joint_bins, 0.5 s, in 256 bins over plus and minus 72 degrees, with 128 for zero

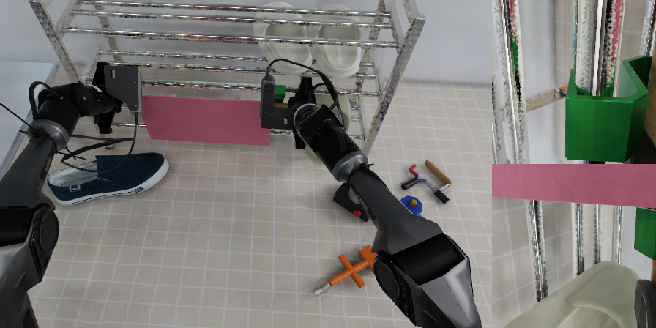R joints 27 135 -124 -29 35 -49, 599 -51 163, 80 11 -58, 59 1 81, 9. L joints 5 121 -107 -11 32 102, 596 346 163, 74 1 -67, -67 -1 -74, 10. Camera 10 11 764, 58 5 -81, 8 -100 0

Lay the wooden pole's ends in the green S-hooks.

128 128 128 129 128 127 0 128 128 128 128 128 129 0
